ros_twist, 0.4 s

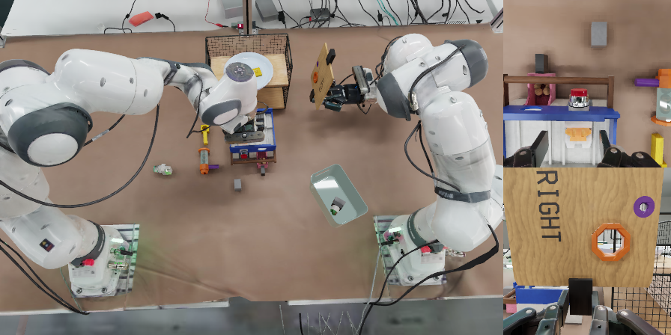R 500 -237 137, -3 100 0, 100 3 0, 27. L 341 32 121, 0 -1 -100, -6 100 -1, 54. Camera -185 17 1055, 40 -1 -91, -4 -100 -1

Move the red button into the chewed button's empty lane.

right_twist: {linear: {x: 0.000, y: 0.000, z: 0.000}, angular: {x: 0.00, y: 0.00, z: 0.00}}
right_gripper: {position: 0.000}
left_twist: {linear: {x: 0.005, y: 0.003, z: -0.007}, angular: {x: 0.00, y: 0.00, z: -0.02}}
left_gripper: {position: 0.054}
